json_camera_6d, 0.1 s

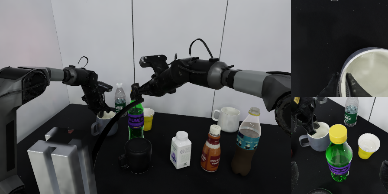R 4 -14 652, -44 24 86, 85 -20 49, 99. L -200 76 861, 6 69 73, 84 36 -41, 7. Camera 512, 0 -91 -41
{"right": {"position": [0.004, -0.014, 0.652], "rotation": [-0.293, -0.949, 0.115, 0.848, -0.202, 0.491], "gripper": 0.099}, "left": {"position": [-0.200, 0.076, 0.861], "rotation": [0.540, -0.633, 0.555, 0.840, 0.359, -0.408], "gripper": 0.007}}

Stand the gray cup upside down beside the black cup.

{"right": {"position": [0.004, -0.014, 0.652], "rotation": [-0.294, -0.949, 0.114, 0.847, -0.204, 0.491], "gripper": 0.100}, "left": {"position": [-0.199, 0.059, 0.856], "rotation": [0.527, -0.661, 0.535, 0.847, 0.356, -0.396], "gripper": 0.000}}
